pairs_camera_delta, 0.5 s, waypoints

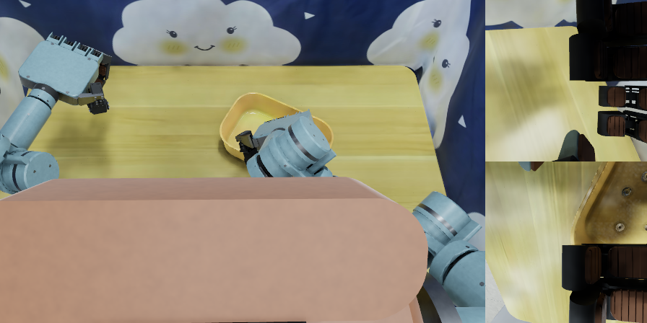R 85 14 865, 20 89 41, -57 45 -68, 145, tips -77 -43 123, -128 -207 88, -99 -215 88, -14 -82 62, 5 -92 53. L -300 -145 826, -17 42 89, -9 -91 41, 20, tips -72 82 101, -70 109 105, -48 122 106, -12 82 60, 8 91 52. Camera 846, 1 -44 -90

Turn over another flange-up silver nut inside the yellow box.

R: position x=+5 y=+6 z=-2 rotation rx=-0.5 ry=+0.3 rz=-0.2 grip=+1 thumb thumb_x=+0 thumb_y=+0 thumb_z=+0 index index_x=+0 index_y=+0 index_z=+0 middle middle_x=+0 middle_y=+0 middle_z=+0 ring ring_x=+0 ring_y=+0 ring_z=-1 little little_x=+0 little_y=+0 little_z=+0 | L: position x=+0 y=+0 z=+0 grip=+1 thumb thumb_x=+0 thumb_y=+0 thumb_z=+0 middle middle_x=+0 middle_y=+0 middle_z=+0 ring ring_x=+0 ring_y=+0 ring_z=+0 little little_x=+0 little_y=+0 little_z=+0
